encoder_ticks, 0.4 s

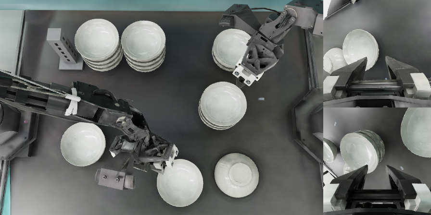R joints -35 -9 38 26 63 -8, 94 -196 132, -29 25 -92, 71 -59 -39, 37. L joints -4 16 19 -40 42 129, -124 24 82, -47 -28 -84, 17 90 -40, 38. Camera -162 -4 799, 26 1 -96, 1 -100 -1
1650,1941,2481,2349,2761,1957,37,2003,2227,2268,1587,2528,3513,38

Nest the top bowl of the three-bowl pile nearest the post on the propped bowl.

1665,1966,2501,2366,2715,1944,38,2002,2226,2265,1590,2530,3508,38
